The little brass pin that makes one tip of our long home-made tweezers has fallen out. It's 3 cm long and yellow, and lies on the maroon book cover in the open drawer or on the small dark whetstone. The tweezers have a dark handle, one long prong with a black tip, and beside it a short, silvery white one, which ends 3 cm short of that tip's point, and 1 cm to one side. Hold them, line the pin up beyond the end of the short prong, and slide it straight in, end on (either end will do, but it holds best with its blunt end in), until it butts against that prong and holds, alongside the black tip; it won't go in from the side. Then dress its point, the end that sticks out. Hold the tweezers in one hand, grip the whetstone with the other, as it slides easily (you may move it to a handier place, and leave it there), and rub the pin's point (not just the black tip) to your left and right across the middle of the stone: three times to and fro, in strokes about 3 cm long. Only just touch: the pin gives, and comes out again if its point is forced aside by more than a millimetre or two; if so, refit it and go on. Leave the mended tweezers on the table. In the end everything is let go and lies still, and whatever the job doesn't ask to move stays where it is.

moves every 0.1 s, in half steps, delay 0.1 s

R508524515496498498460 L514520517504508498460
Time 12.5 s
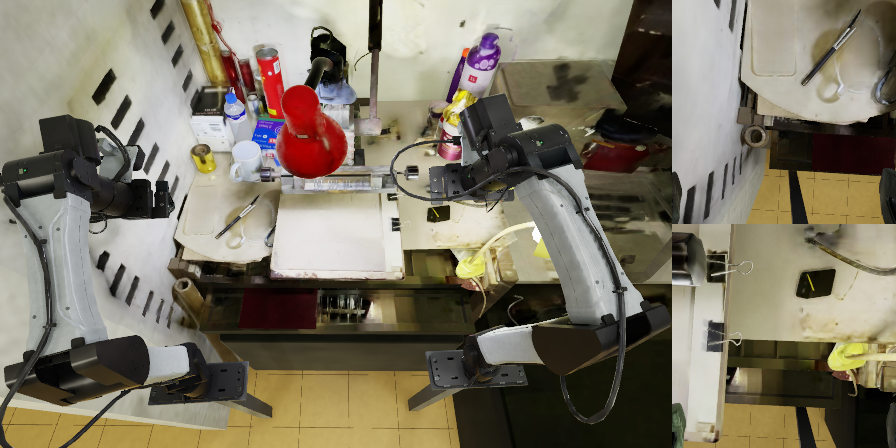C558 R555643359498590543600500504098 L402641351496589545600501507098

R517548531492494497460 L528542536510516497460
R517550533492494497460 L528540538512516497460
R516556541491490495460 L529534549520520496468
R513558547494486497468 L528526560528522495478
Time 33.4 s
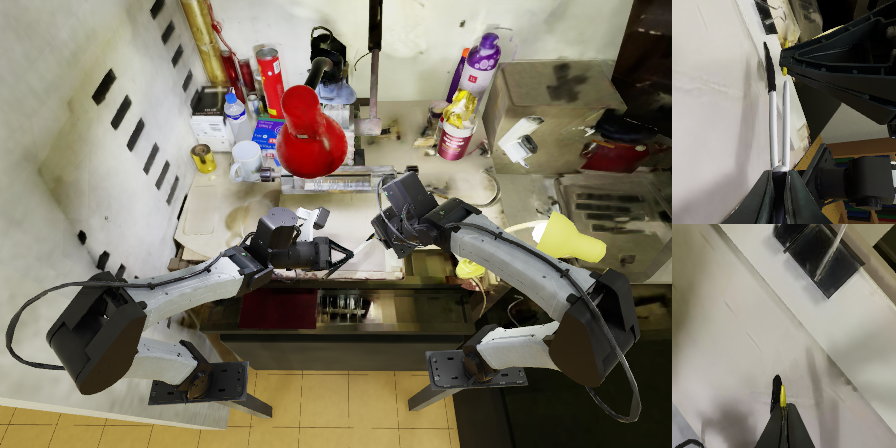C558 R518679355464585538554553435001 L502675342588542521547418467009

R495490488 L502494502
R497494492 L500496502
R497498494
R498500496
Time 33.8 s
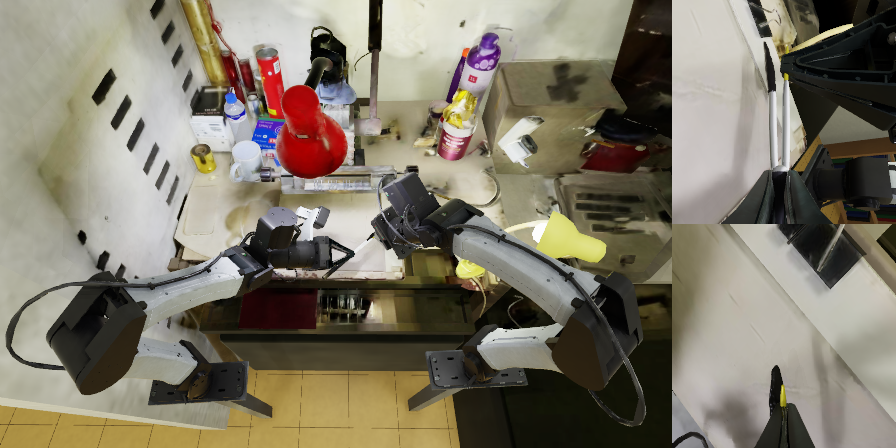C558 R517677355463584539554554435001 L502674342589540521546418466009

R498500496
R498500496
R498500496
R498500496
R498500496
R498500496
R498500496
R498500496
R496500496
R493500495
R493500495
R491500493
R491500493
R491500493
R491500495
R491500495
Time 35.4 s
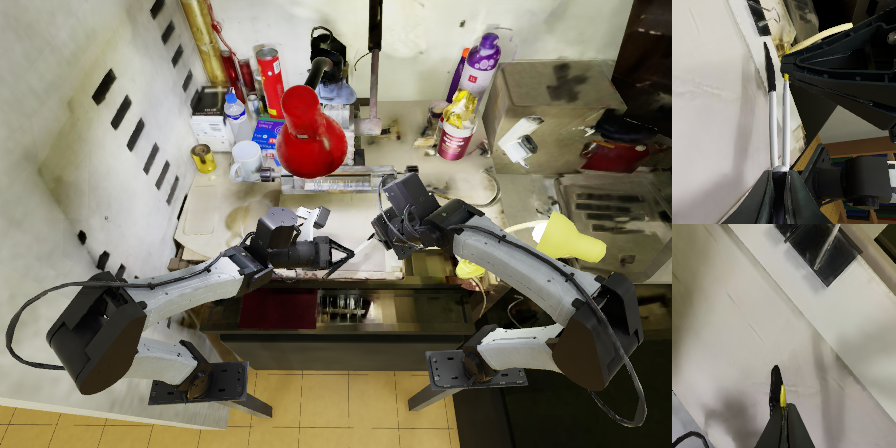C558 R517677354463584539554554435001 L502674342589540521545418466009

R491498495
R492498497
R492498497
R492498497
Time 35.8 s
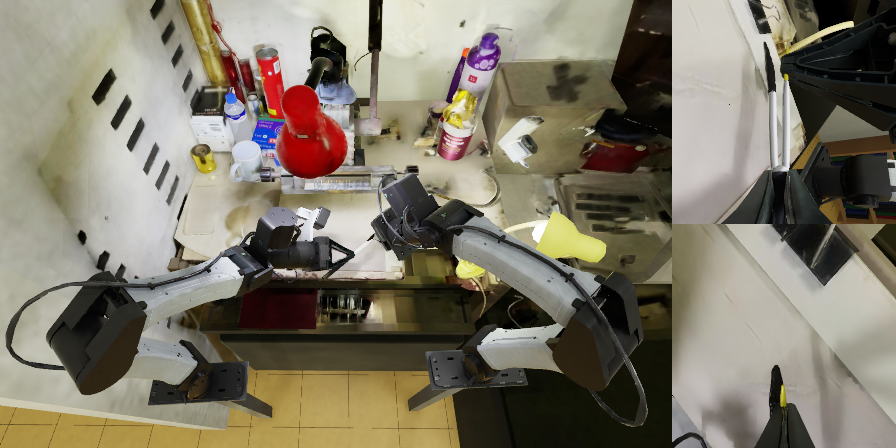C558 R518678354464585539554553435001 L502675342589541520545417466009

R492498499
R492498499
R492498499
R492498497
R492498499
R492498497
R489498495
R489498493
R487498491
R487498493
R487498493498496504500
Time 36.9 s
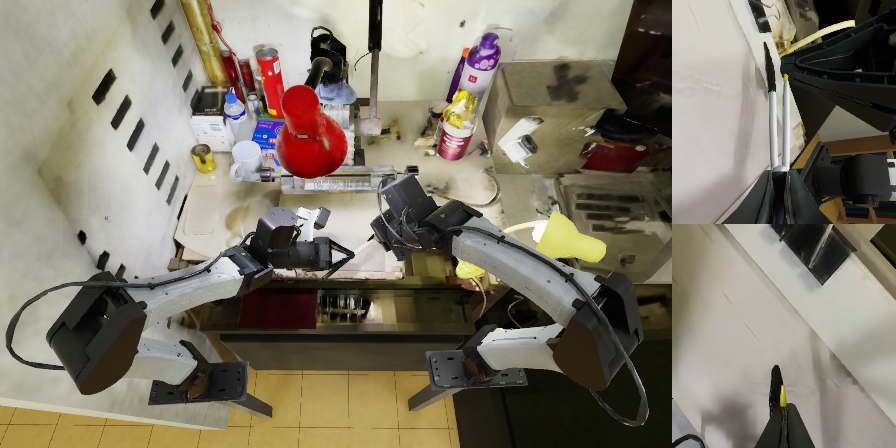C558 R518678354465585539554553435001 L502675342589541520545417466009

R487496493499496506500
R487496493499496506500
R487496493499496506500
R487496493499496506500
R487496493499494506500
R487496493499494506500
R487496493498494504500
R487496493499494506500
R487496493499494506500
R487496493499494506500
R487496493499494506500
R494498499499494506540
R500500502499494506540
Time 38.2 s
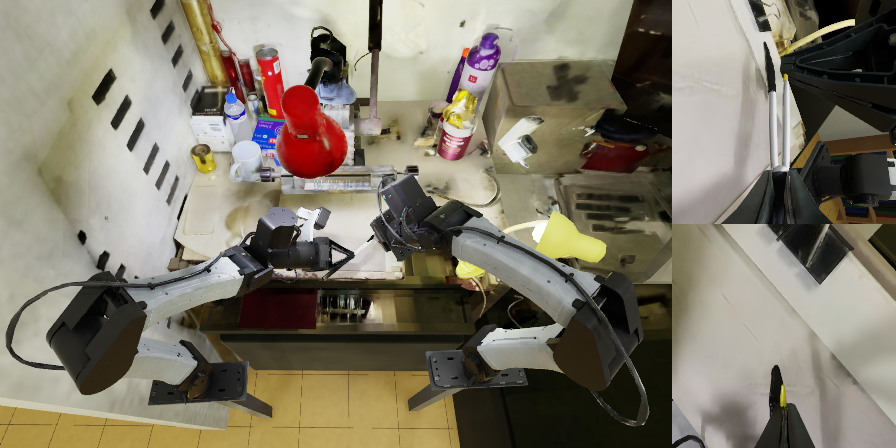C558 R517678353464585538554553434008 L502674342589540520545417466009

R524484504498504498540
R560466516501520486533 L497508494
R593460523500530478525 L497512492494502503492
R616454533500536476510 L497512492494502503492
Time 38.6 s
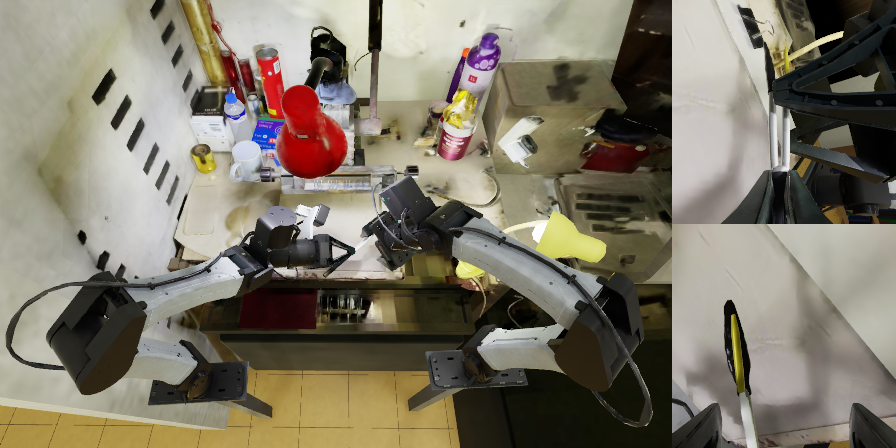C558 R514676348457586529556550434067 L503673343589538523544418464009

R618470533498536474500 L497512492494502503492
R622496532493534473500 L497512492494502503492
R624512536491532471500 L497512492494502503492
R616518539493528471500 L497510492494502503492
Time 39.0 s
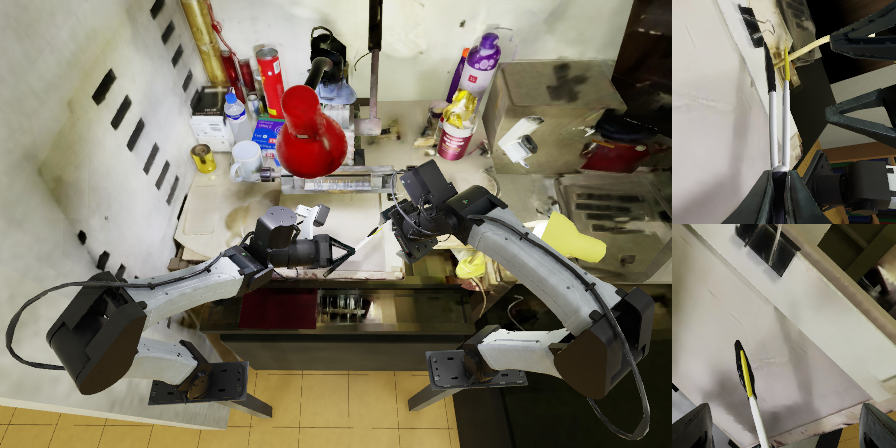C558 R526671350464589529549544425072 L503673343589539523545418464009

R611524548493526471500 L489508495501508506492
R608532554493524471500 L482504498509514509492
R602534554493524471500 L478500500513514509492
R600538561493524471500 L473490507519518510492
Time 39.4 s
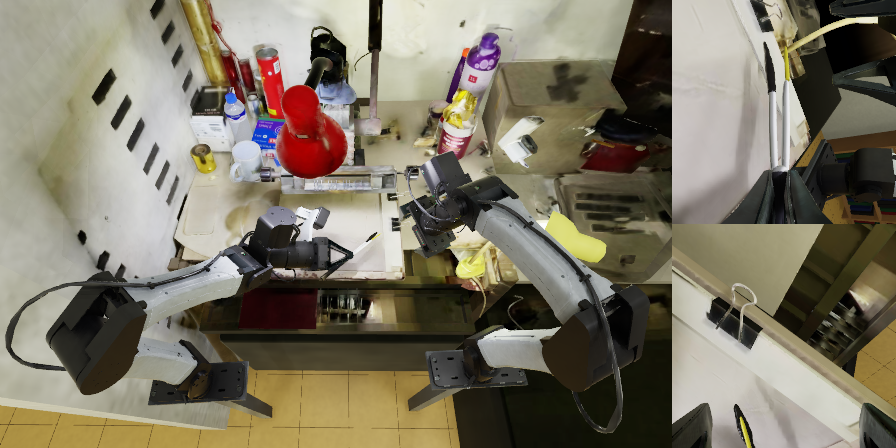C558 R537675354471593525543535417072 L501676342589542519546419464009

R599538567493522471500 L471480507525524512492
R593534565495520470500 L473474507527526509492
R593536573495522470500 L470474503529528511492
R592536578495522468500 L468480499529530513492
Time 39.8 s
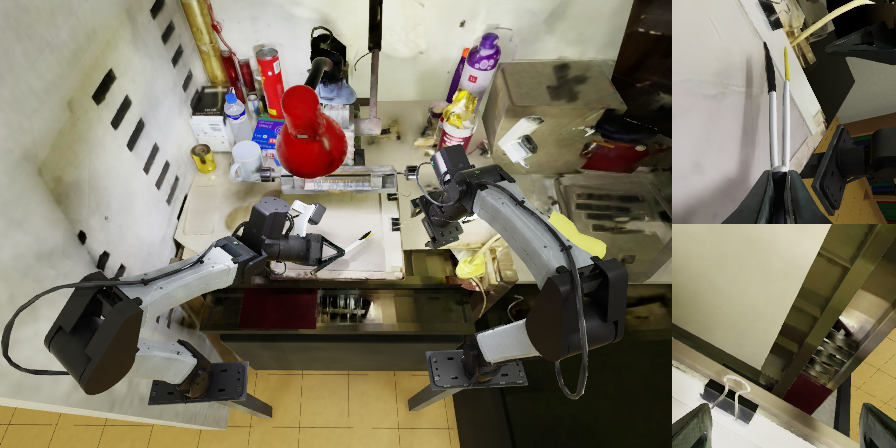C558 R544682360477596519538526411072 L497675344588546515547425453009

R590532578497520468500 L472482497527528513492
R594536581495522466500 L470484499527530513492
R594538583495522464500 L468486499528532515492
R590534578495522464500 L468490501525528514492
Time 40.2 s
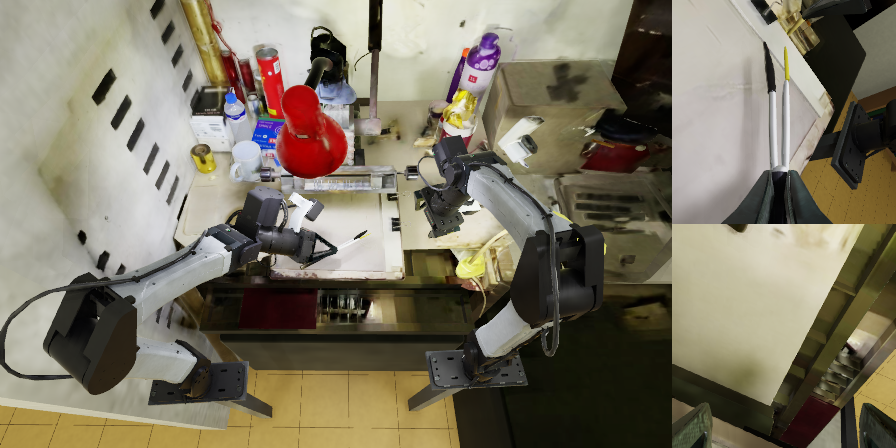C558 R549687370482597515534520408072 L493673345586550510545435438009

R590542576492524461500 L468494501526530516492
R588544578490526459500 L466504499524530518492
R587540572490526461500 L468504501520528516492
R585550566484532457500 L462502504522530518492
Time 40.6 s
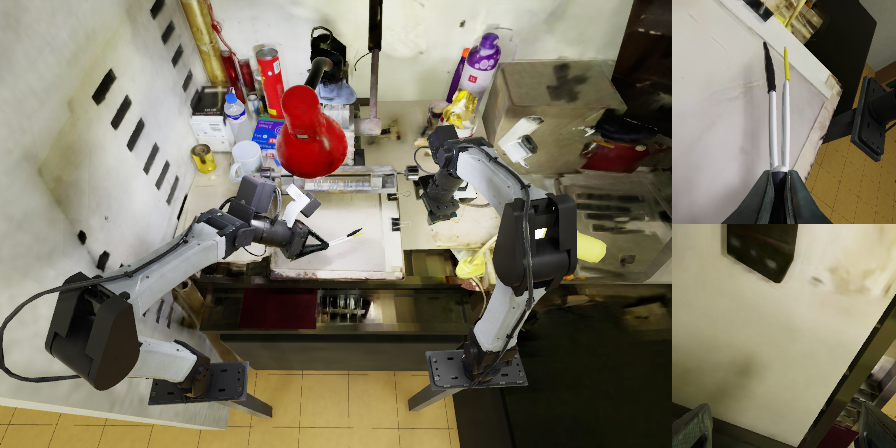C558 R551693382489599512530515406072 L488671346583555506540448425009

R584558558479536454500 L458500504524534520492
R580546540484532457500 L468502501517528514492
R580548518484530457500 L462502500520532516492
R578542500482528458500 L456504500522534518492
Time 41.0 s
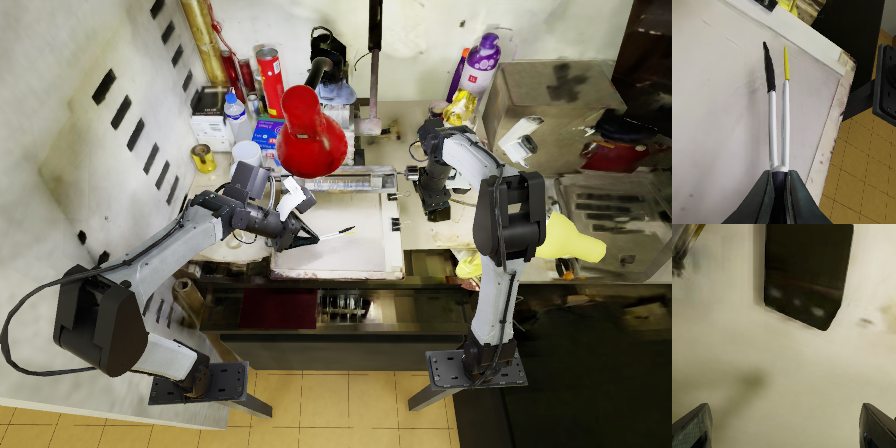C558 R553700392498600506521506402072 L483670349579561503534461414009

R573528505486524461500 L443498510526538522492
R569522503489518465500 L435496514528540523492
R572514493491514469500 L429498513529542525492
R572506495493510471500 L423500509527542528492
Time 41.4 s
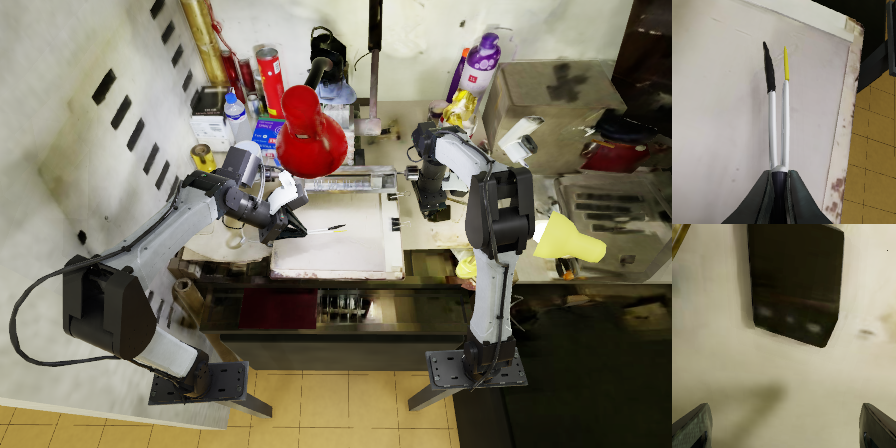C558 R554704393504600501514500401072 L476668353574567501522477405009

R570506497495510472500 L442506498516532523492
R568506497495508472500 L445506495512530521492
R560506500496508474500 L449506493508528517492
R552506501498506476500 L448502501508526517492
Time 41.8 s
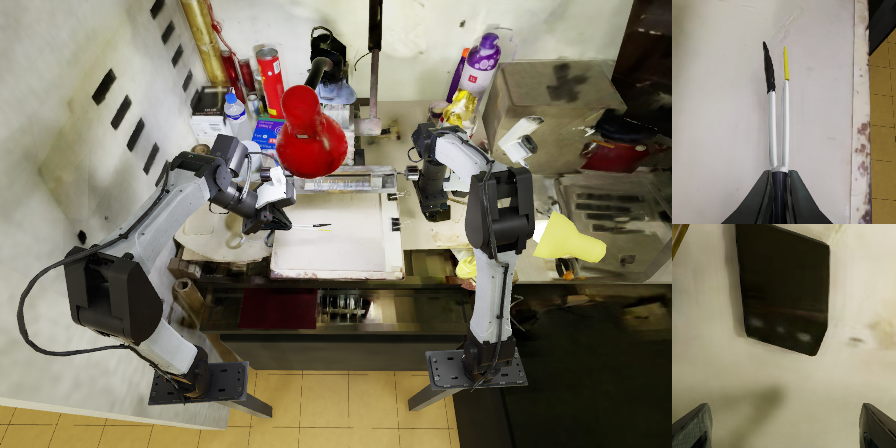C558 R556704392507600499513498401072 L468666356568574499508491401009

R542502502500504482500 L454502500508520515492
R528498501501500486500 L461504494503518514492
R514498501501500492500 L467504491501516510492
R506500499 L469504495499512510492
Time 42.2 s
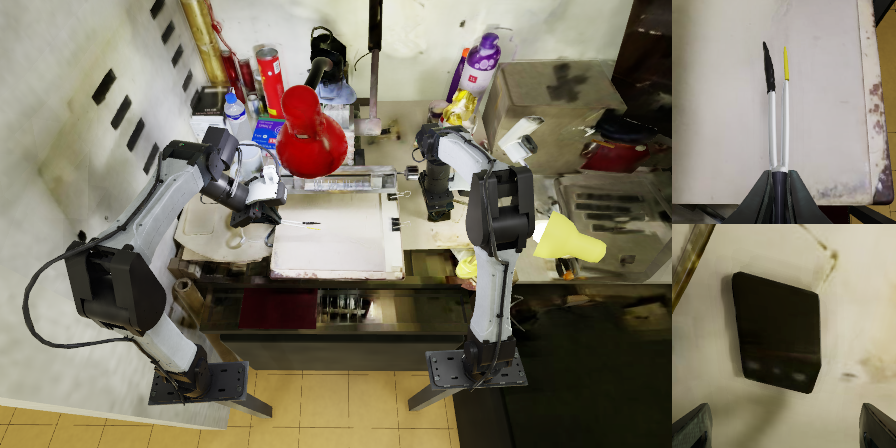C558 R562705393515599498510496401072 L462666358563577499498500400009

L472504497499510508492
L473504495499510508492
L473502495499508508492
L477504494497506506492
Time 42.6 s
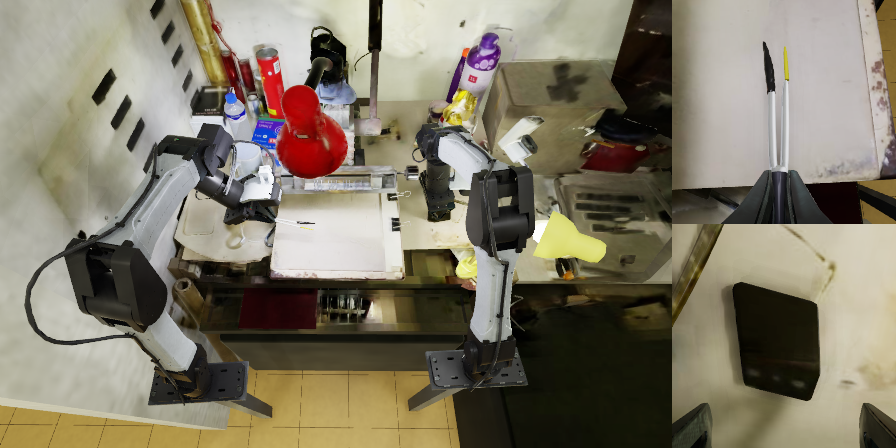C558 R562705393517599498510496401072 L459665359561579499493504400009

L483504494494504505492
L489506491492502505492
L491506491490500503492
L491504491490500503492
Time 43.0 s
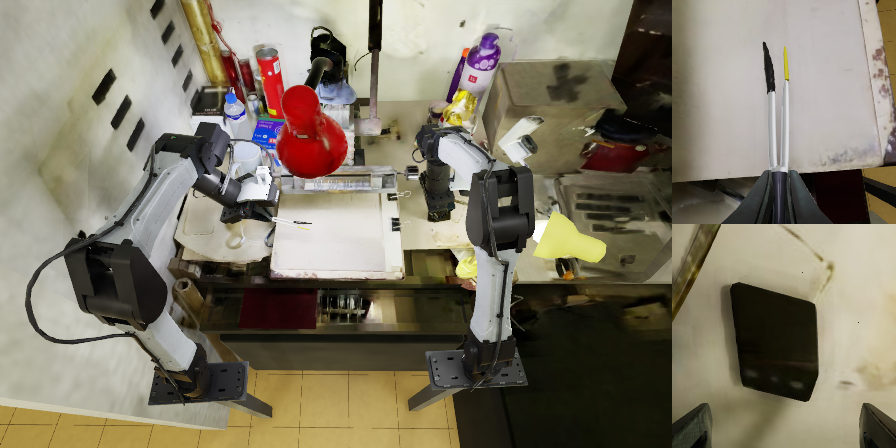C558 R562705392517599497510496401072 L458665360560580499491506401009

L493504491490500503492
L493504493492500503492
L495502492
L495500494
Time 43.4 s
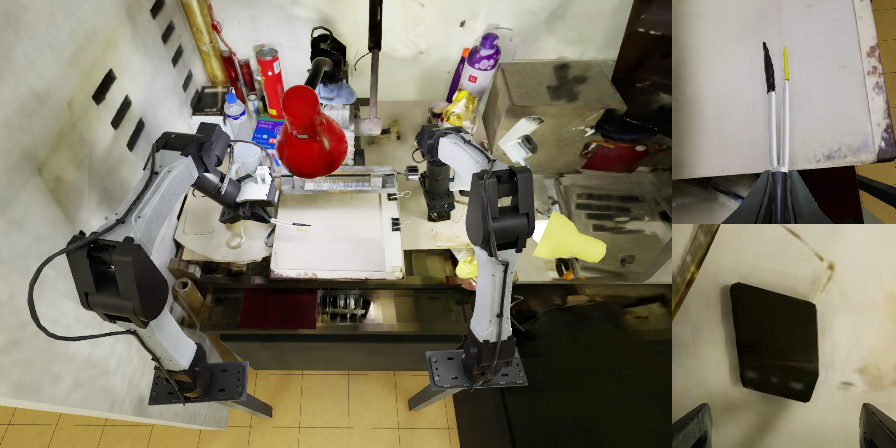C558 R562705392517599498510496401072 L457666359559581496490502400009

hold
hold
hold
hold
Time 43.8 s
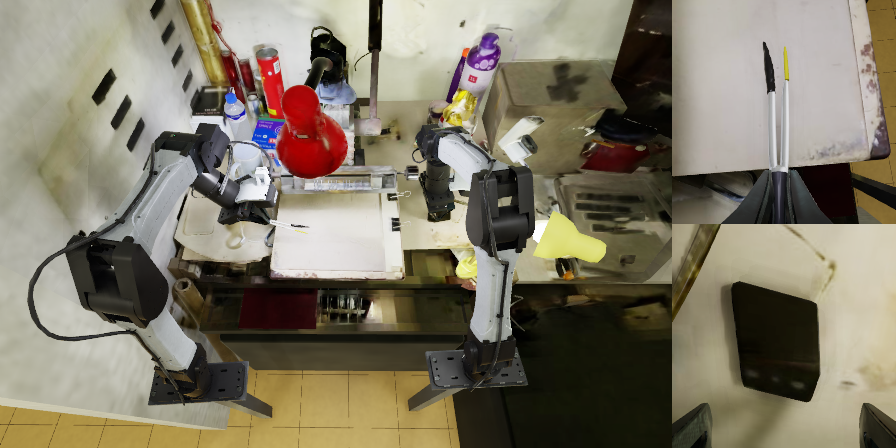C558 R562705392516599498510496401072 L456666358559581495490501400009

R504512502500496500500
R508526503500492498500
R509530505500490498500
R509530507502492498500
R509528509502494500500
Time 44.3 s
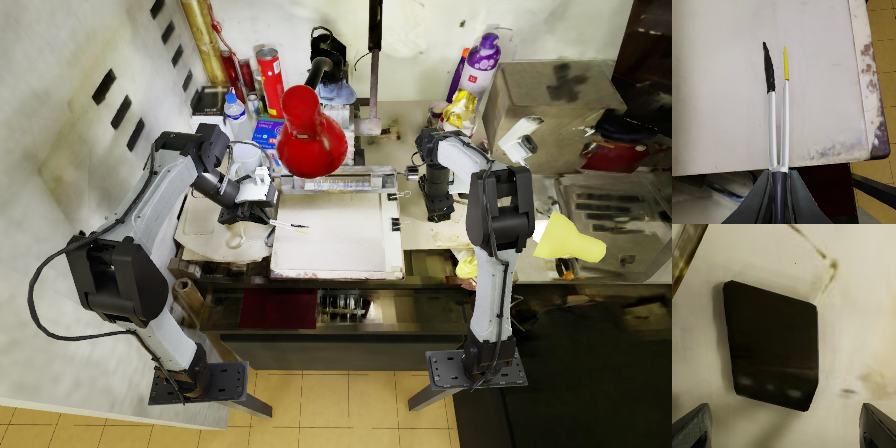C558 R562708392516599498512496401072 L456666358559581495490501400009

R509528507
R509526507
R507522507
R506526503
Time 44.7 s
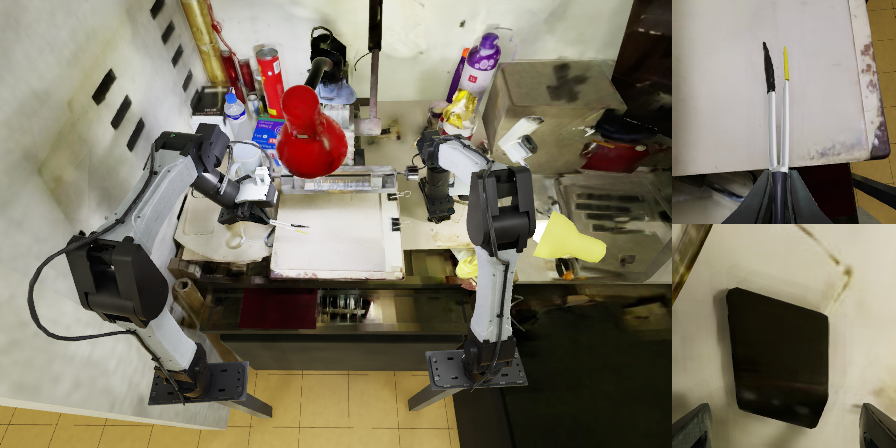C558 R563710393516599500513498401072 L456666358559581495490501400009

R504530502
R506534499
R506530499496496498500
R504524500
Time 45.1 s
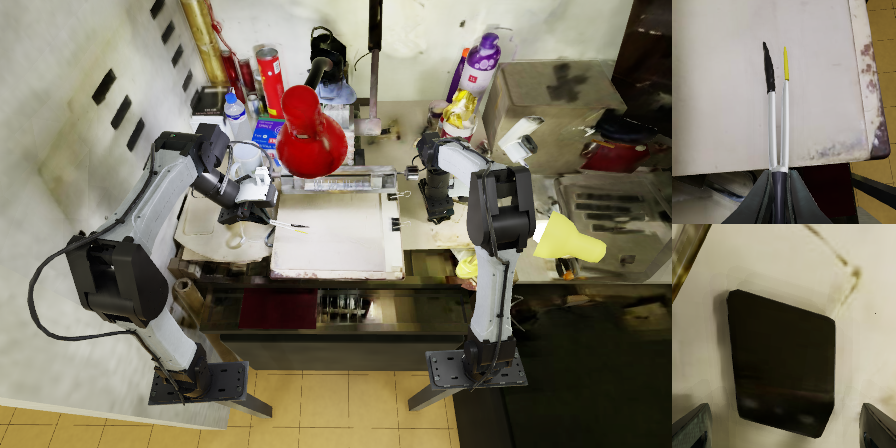C558 R563712393516599501513498401072 L456666358559581495490501400009

R504518500
R504518500
R504518498
R504518498
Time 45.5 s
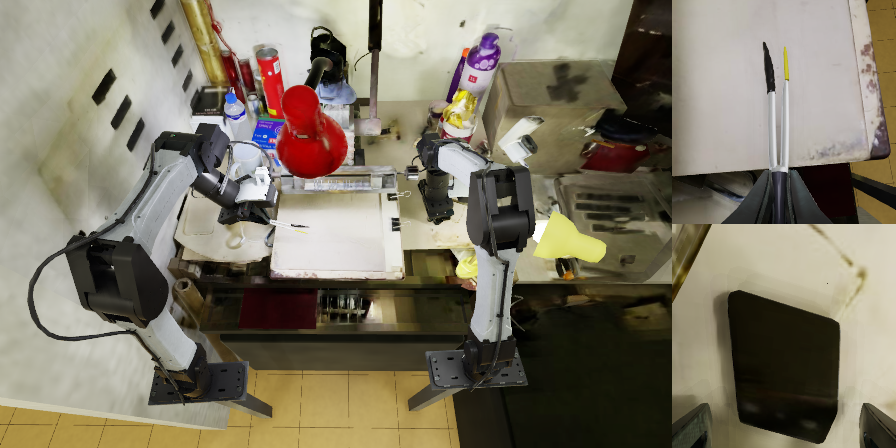C558 R563713393516599501514499401072 L456666358559581495490501400009

R504516498
R504510498
R504504500
hold
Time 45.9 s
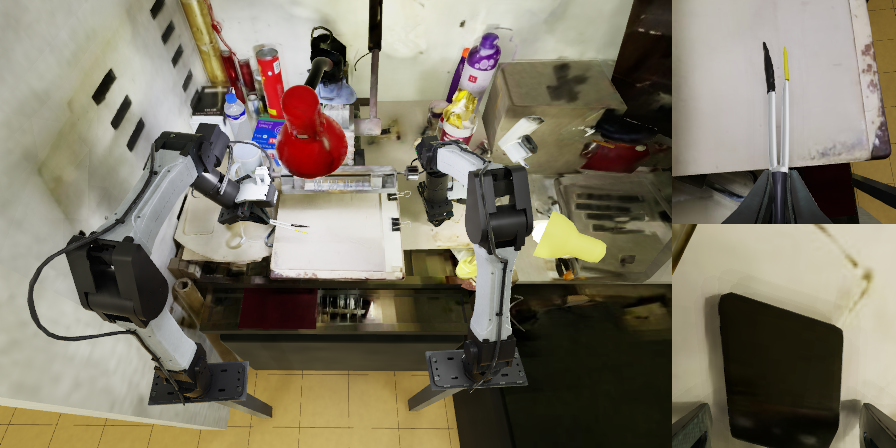C558 R564715393516599499515497401072 L456666358559581495490501400009

hold
hold
hold
R500498500500500498460
R500498500500500498460
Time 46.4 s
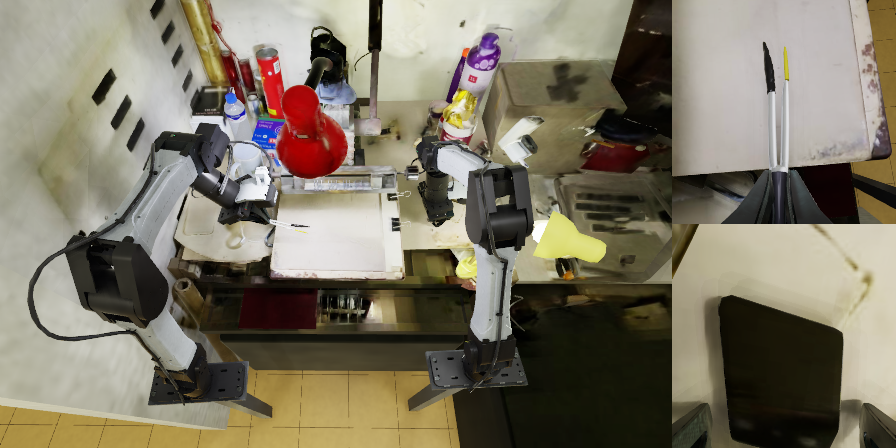C558 R564715393516599499515497401063 L456666358559581495490501400009

R500498500500500498460
R500498500500500498460
R502498500500500498460
R502498500500500498460
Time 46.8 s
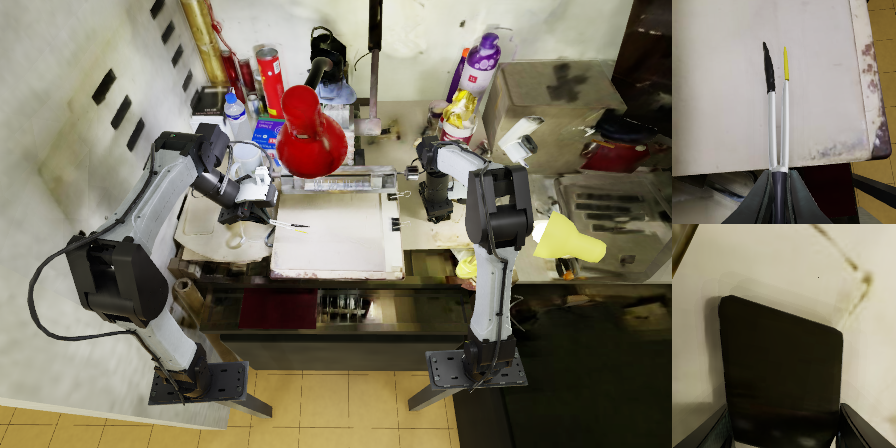C558 R564715393516599499515497401050 L456666358559581495490501400009

hold
hold
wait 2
R500486500
R500474500
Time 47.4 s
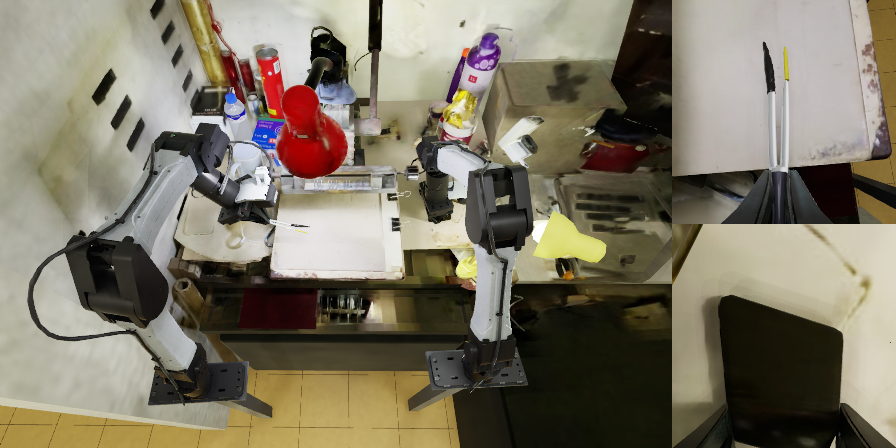C558 R564715393517599499515496401050 L456666358559581495490501400009

R498450502
R498428504
R496436504
R498454498
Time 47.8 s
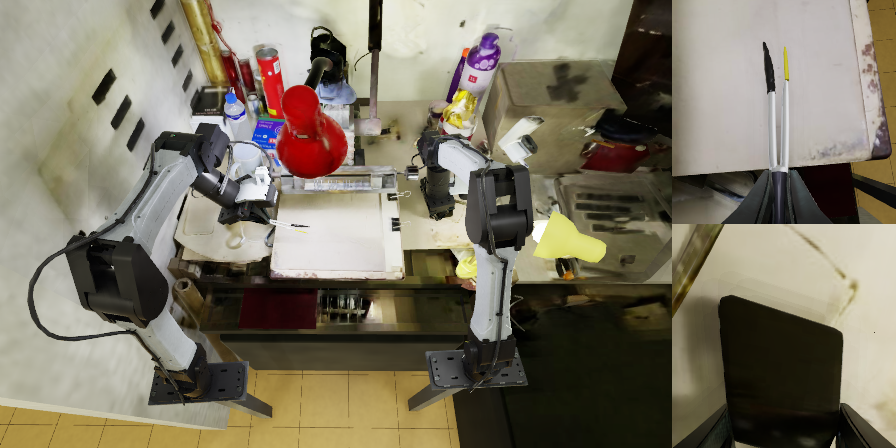C558 R564710394518598498515495401050 L456666358559581495490501400009

R497468494
R498474496
R496474500504500504490
R496474504506500503490
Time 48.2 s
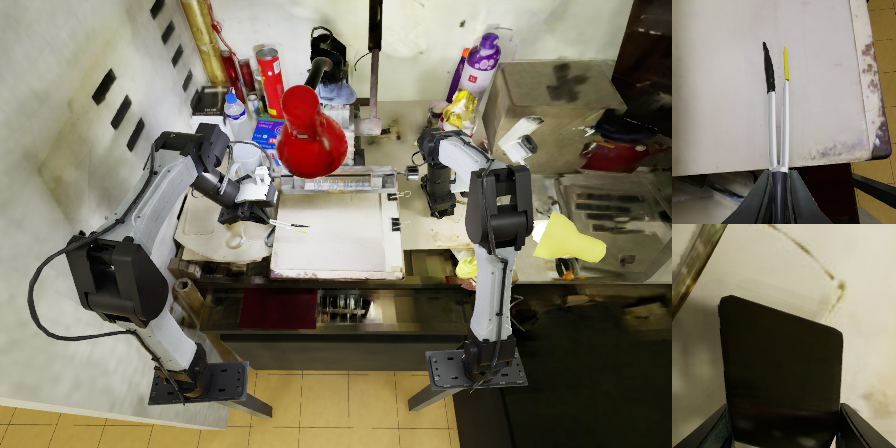C558 R565709393518598496515493401050 L456666358559581495490501400009

R496474504506500503490
R495474507508500503490
R497478506506500503490
R496488504
